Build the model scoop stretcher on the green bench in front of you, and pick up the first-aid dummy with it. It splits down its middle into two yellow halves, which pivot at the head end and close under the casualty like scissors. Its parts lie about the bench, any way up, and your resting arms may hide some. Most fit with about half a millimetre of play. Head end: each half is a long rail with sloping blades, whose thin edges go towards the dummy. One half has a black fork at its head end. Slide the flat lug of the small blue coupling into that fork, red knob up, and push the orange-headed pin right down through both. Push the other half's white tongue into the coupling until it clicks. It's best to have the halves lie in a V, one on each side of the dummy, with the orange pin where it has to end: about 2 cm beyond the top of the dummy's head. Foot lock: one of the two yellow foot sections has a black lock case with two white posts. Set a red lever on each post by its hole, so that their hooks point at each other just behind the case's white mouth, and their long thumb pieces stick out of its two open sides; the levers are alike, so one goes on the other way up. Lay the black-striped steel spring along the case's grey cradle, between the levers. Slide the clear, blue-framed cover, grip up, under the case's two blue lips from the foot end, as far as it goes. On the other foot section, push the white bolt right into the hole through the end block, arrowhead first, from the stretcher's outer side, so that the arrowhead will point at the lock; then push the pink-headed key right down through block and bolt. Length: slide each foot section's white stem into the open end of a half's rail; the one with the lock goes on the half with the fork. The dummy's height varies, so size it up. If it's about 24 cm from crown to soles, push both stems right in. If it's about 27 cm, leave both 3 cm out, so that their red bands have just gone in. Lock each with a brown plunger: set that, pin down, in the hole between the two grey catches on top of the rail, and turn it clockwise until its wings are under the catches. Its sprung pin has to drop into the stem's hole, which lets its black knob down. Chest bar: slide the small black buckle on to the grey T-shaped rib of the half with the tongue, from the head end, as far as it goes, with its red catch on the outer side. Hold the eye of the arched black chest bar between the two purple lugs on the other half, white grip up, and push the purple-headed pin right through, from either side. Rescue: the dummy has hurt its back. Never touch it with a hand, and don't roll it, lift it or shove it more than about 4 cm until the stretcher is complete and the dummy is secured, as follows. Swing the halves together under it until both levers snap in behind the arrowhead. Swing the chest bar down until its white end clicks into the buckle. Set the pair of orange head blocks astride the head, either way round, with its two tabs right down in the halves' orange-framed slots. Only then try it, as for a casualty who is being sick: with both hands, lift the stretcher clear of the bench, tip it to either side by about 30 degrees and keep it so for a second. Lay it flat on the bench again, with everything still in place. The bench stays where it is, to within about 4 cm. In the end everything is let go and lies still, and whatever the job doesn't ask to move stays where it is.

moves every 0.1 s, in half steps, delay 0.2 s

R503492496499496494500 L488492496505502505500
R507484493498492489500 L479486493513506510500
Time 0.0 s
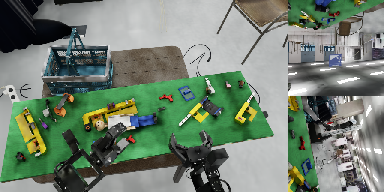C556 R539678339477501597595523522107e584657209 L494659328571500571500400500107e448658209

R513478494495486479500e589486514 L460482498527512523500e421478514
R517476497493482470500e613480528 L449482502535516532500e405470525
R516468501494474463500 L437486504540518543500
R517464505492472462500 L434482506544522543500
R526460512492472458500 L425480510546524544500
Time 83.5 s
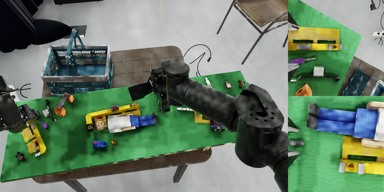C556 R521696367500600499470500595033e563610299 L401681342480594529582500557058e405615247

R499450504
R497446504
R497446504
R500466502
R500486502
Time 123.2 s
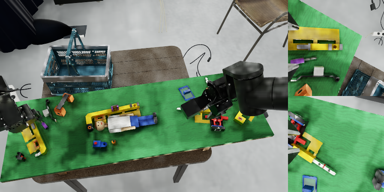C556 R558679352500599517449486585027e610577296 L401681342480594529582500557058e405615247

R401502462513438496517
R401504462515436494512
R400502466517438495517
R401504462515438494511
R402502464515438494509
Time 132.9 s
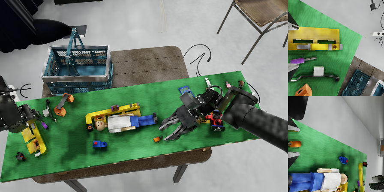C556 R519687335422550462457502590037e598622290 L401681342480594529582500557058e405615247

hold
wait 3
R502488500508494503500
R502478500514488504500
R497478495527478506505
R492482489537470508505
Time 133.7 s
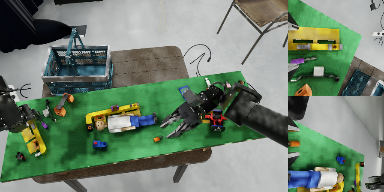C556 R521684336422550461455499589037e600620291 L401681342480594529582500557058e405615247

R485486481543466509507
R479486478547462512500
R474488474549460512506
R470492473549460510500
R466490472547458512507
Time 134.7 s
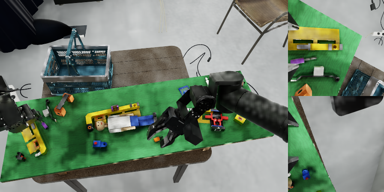C556 R509679324439570464422440515054e594615295 L401681342480594529582500557058e405615247

R435488490546458513506
R435490492546458513500
R432490497548460514500
R429490501548460514500
R426490504546458513500
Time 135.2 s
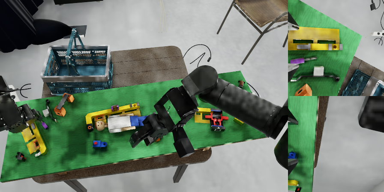C556 R496679322444579475432438460061e587614297 L401681342480594529582500557058e405615247

R426492506547458512500
R428496509549458512500
R428500507549458512500
R434502506547458510500
R436504506547458510500
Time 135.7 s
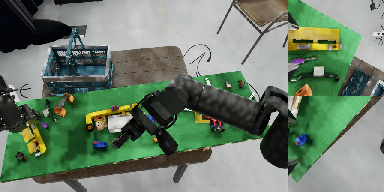C556 R478679325441580489461461417062e578612299 L401681342480594529582500557058e405615247

R446508506543462509500
R457512501539466508500
R470516499526476504500
R476518496514484502500
R488510500508494501500
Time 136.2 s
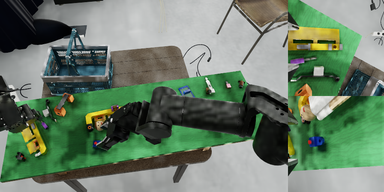C556 R465680327436577500494495400062e573610300 L401681342480594529582500557058e405615247

R498506500
hold
hold
hold
R498522498500498498476
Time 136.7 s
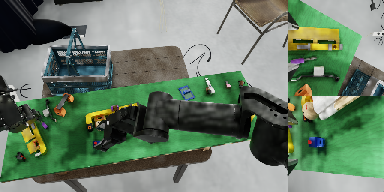C556 R463682327435576501498500400062e571611300 L401681342480594529582500557058e405615247

R494542499500498498476
R484550497498498500483
R480546497498498500495
R480534497
R484526497
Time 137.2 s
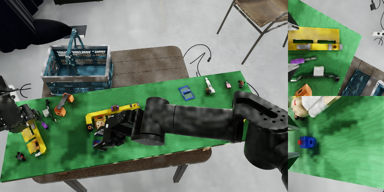C556 R460689327436576500499500400039e568613299 L401681342480594529582500557058e405615247

R492512499500500500462
R498506500500500500462
R500502502500500500474
R500500500500500500477
R500500500500500500477
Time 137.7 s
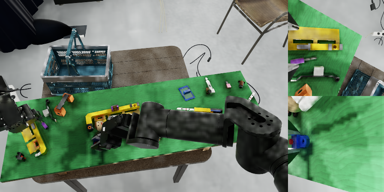C556 R458693327436577500499500400024e563615297 L401681342480594529582500557058e405615247

R500502500500500500477
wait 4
R500486498
R500472498
R501454494
R501442494
R499450494
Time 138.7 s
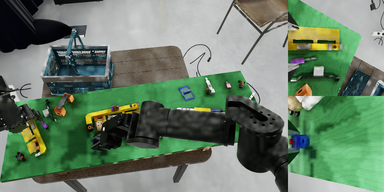C556 R458691326436577500499499400024e564614298 L401681342480594529582500557058e405615247

R499460496
R498478498
R498488502
R498494502
R498494502
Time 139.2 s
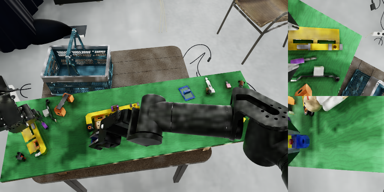C556 R459683324436577500500499400024e567611300 L401681342480594529582500557058e405615247

R498494502
R500494502
hold
hold
hold
hold
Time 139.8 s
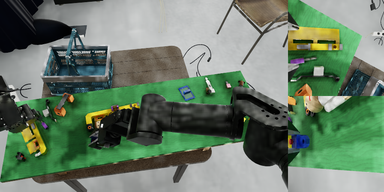C556 R458682325436577500499500400024e567610300 L401681342480594529582500557058e405615248

L497490506
L492480511
L484488526
L478500537
L483510530
L491510521
L497508508
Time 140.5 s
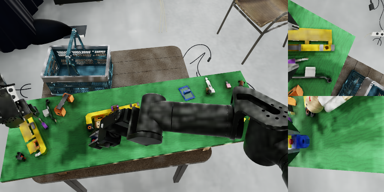C556 R458682325436577500499500400024e567610300 L398680347481594528582500557058e407613252

hold
hold
hold
L499520504500500500482
L497542506500500500482
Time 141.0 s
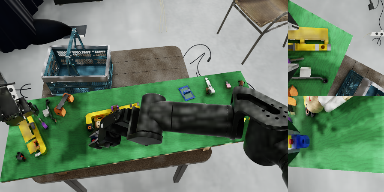C556 R459682325436577500499500400024e567610300 L397682348480594528582500557058e409612255

L495550505498500500487
L495548507
L494536509
L497526508
L497512504500500500460
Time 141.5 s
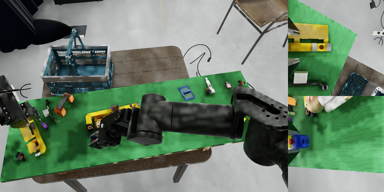C556 R459682325436577500499500400024e567610300 L396691350481594528582500557041e413613258

L500502502500500500460
L498500502500500500472
L500500502500500500485
L500500500500500500485
L500500500500500500485
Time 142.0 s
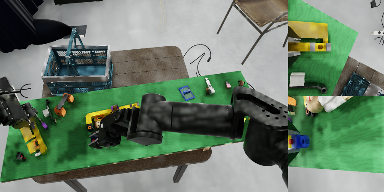C556 R459682325436577500499500400024e568610300 L395694351481594528582500557016e415613260

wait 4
R520488503507492493490 L500474500
R541478509512484488490 L500448500
R562478520517478482490 L497412504
R572486522519476481490 L495390505
R579490523522474479490 L510388504512504502490
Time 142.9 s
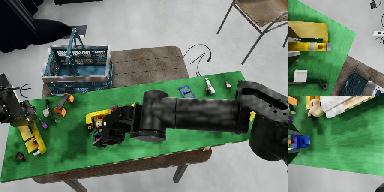C556 R464679325440580499507505400024e570605301 L396688350481594527582501557016e413612259

R585492524522474479490 L522396500520506503490
R591494527521474481490 L545438487531514507490
R593496527519476481490 L560470481543522511490
R595498527520476479490 L572498469545534511490
R595496527522474479490 L572506465545538511490
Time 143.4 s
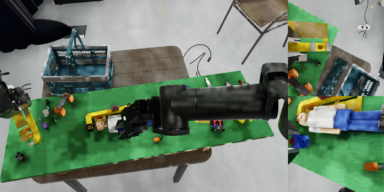C556 R485677331454589502532519407024e581593304 L403664351480587546586494550016e403611246

R595496525519474481490e554464492 L577508464543542511490
R595498525519476481490e552468490 L585508463541546511490
R591498525519476481490 L572508467537550512490e487500431
R590498522520476479490 L557512471533552511490e490498446
R586498522520476479490 L557508473531550511490
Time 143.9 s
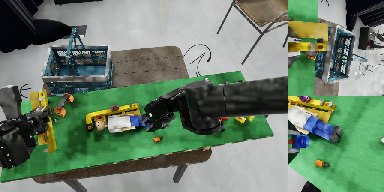C556 R508676338469594510555527421024e593583302 L423662346498558581599489510016e394613223

R580498521519474481490 L570506471528552513490
R568498519517476480490 L569508473524556514490
R560500516517478480490 L554506478524556514490
R533502507510486489490e490460496 L548504481522556516490
R514502500e482466501 L556504481520556515490
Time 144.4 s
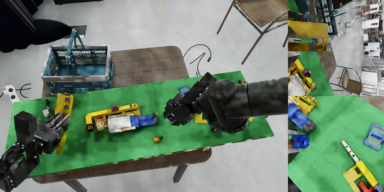C556 R527675344482596522576528441024e601575300 L441663339537537586591504459016e394614215

R504498503 L553498484520556517490
R504500503 L548494489519556519490
L546494491517556519490
Re482482501 L550492492515558519490
Re479480503 L556492489513558522490
